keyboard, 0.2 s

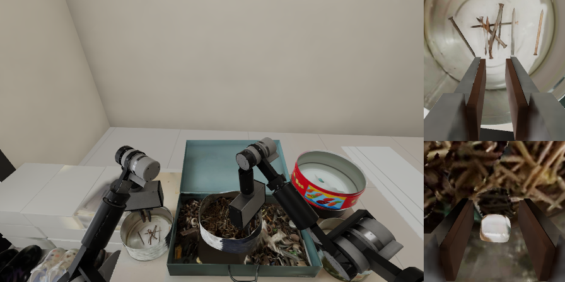R 132 664 393, 14 98 -12, 66 -1 75, 29. L -236 649 423, 0 100 0, 99 0 14, 13. Base. Camera 777, 0 59 81, 100 0 0

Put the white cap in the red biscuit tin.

R> d1 f2 L> x1
